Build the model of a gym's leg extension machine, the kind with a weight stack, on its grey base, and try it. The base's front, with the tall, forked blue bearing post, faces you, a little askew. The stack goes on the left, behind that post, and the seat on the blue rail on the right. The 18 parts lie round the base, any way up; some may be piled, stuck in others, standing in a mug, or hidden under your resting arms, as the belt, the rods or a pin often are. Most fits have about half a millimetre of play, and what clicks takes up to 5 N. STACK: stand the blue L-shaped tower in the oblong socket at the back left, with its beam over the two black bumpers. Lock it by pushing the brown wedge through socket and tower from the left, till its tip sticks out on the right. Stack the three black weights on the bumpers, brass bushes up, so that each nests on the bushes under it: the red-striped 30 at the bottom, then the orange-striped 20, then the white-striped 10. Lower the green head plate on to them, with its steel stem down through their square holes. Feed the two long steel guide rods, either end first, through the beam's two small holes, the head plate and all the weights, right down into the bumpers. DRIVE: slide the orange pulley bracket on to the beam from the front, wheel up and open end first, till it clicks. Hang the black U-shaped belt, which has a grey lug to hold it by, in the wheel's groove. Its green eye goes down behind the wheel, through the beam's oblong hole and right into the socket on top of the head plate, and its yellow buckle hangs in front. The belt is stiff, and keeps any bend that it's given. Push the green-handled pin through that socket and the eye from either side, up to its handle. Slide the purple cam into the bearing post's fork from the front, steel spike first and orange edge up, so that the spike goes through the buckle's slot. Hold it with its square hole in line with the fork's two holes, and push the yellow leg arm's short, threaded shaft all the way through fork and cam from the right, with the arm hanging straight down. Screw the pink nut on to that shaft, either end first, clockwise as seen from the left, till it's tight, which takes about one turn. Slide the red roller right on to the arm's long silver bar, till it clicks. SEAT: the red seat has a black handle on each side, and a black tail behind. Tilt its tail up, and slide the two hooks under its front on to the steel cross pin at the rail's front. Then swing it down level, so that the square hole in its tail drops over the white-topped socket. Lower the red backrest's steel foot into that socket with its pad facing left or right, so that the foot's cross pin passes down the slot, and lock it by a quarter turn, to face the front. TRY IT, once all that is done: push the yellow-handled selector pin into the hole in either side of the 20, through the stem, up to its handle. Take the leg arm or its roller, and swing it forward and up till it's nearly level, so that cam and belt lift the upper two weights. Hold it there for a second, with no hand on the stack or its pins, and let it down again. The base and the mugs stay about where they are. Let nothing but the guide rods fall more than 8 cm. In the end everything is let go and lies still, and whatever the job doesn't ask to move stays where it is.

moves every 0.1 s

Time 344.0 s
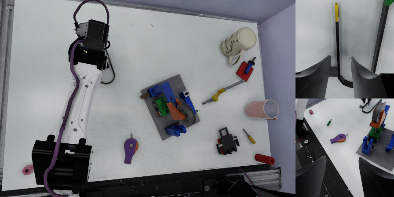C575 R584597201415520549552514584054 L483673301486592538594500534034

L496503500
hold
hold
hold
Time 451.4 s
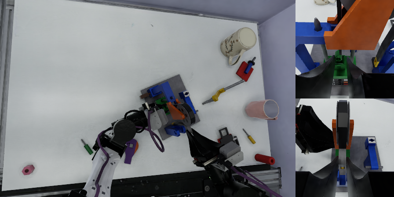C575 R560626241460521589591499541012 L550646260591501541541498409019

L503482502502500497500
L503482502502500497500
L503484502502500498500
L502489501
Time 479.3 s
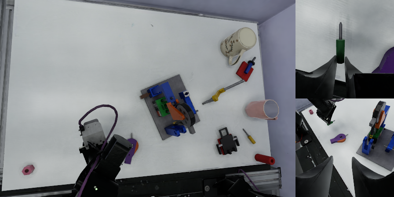C575 R584597201415521549552514584031 L491665221485594530595505531013

L539487517493527482490
L540485521495527481490
L541484523498527480490
L541483524499527479490
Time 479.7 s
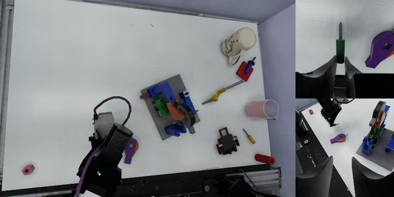C575 R584597201415521549552514584031 L499664223502598521599496510013

L540483525501528478490
L539482526502528477490
L539481528503527477490
L539480529504527476490
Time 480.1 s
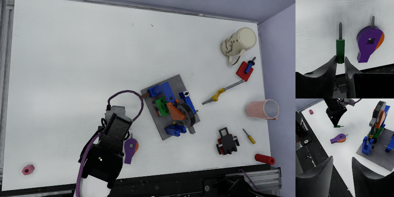C575 R584597201415521549552514584031 L505663227519597514598482489013

L539479530506527476490
L537479530507527475490
L536478530509527474490
L536477531510526474490
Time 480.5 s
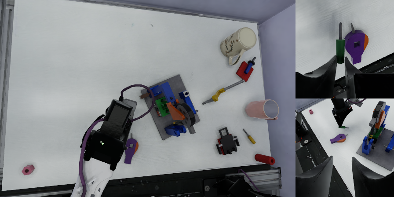C575 R584597201415521549552514584031 L512662233536593508590468469013

L535477532512526473490
L535476533513525473490
L534475534514525472490
L534474534515524472490
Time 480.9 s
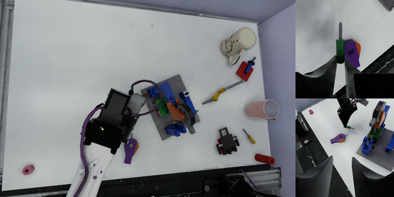C575 R584597201415521549552514584031 L517661239552586503576456451013

L533473534516524471490
L532472534517523471490
L531471534517522471490
L530471534518521471490
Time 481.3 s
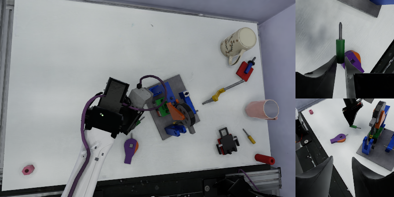C575 R584597201415521549552514584031 L523660245566575499557449436013

L525472527515516476490
L525474523513512480490
L525474519511509483490
L526475519510507485490
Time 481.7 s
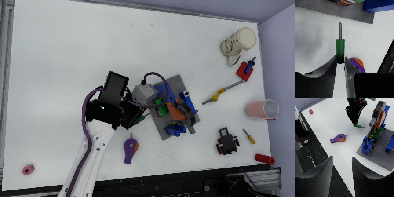C575 R584597201415521549552514584031 L526658249572569498547449428013

L526477517508507486490
L522478515507506487490
L523478513507506488490
L522478512507505488490
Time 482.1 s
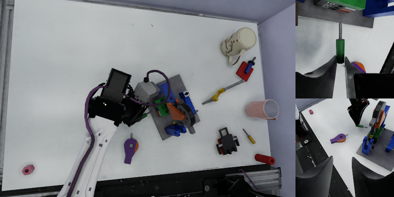C575 R584597201415521549552514584031 L528658251573568498545449427013

L524477513507505488490
L525478514506504489490
L522478514505504489490
L519479512505503489490
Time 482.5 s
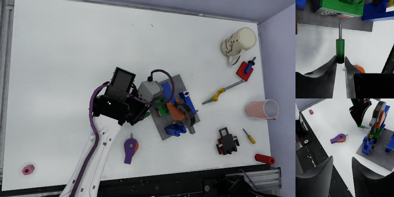C575 R584597201415521549552514584031 L530658253574567498544450426013

L516479510505503489490
L515479509505503489490
L515479508505503490490
L515479508504503490490
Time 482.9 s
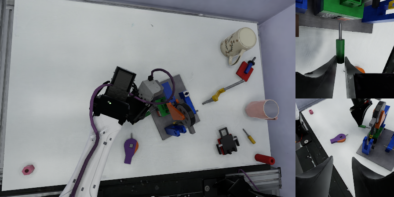C575 R584597201415521549552514584031 L531658253574567499544450425013

L514480507504503490490
L511483505503503492490
L507490501501503494490
L504495498500502497490
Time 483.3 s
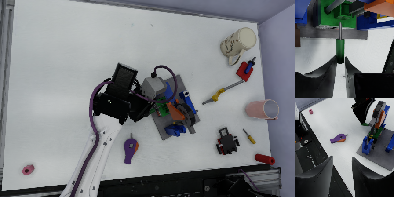C575 R584597201415521549552514584031 L534653256579561500538450423013

L502498498
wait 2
L498502500
L498502500
L498502500
L498502500
L498502500
L498502500
L499502500
L499502500499501503490
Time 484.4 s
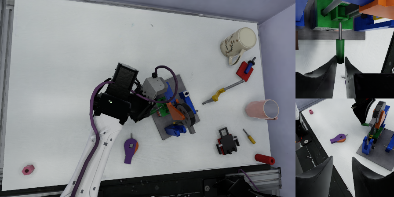C575 R584597201415521549552514584031 L535653255580560499537449422013

L499501500498503506490
L499501500496504508490
L499503498495505510490
L498505494494505511490
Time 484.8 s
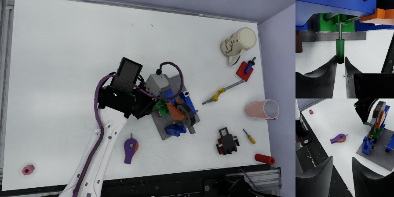C575 R584597201415521549552514584031 L536651257577563495536450421013

L497506492493505513490
L496505492493505512490
L495506492494504511490
L494507491495503509490
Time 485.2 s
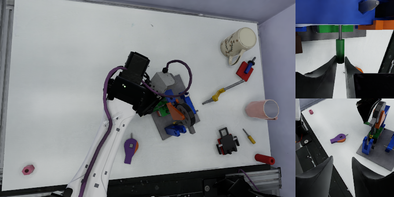C575 R584597201415521549552514584031 L536651258573568490535450421013

L493508491495502507490
L494508491496501506490
L495508493496500505490
L495507494497500505490
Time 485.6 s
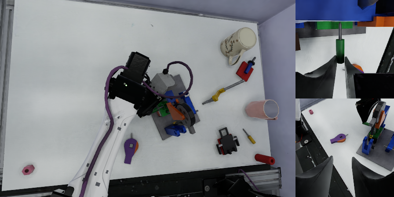C575 R584597201415521549552514584031 L535651256570570488536450421013

L497506495497500504490
L498503497
hold
hold
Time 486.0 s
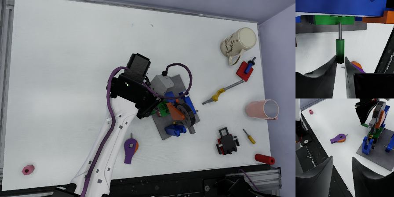C575 R584597201415521549552514584031 L535653255568572485538449423013

L501498502
L501498502
L501498502
L501498502
L501498502
L501498502
L501499501
hold
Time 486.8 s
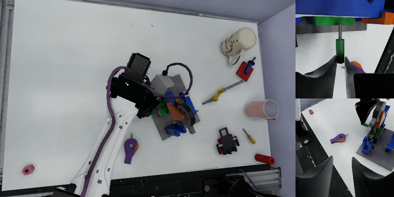C575 R584597201415521549552514584031 L535653255568572486538449423013

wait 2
L503499501
L506499502501500498490
L507499503
L508499503
L509499502
L509500501
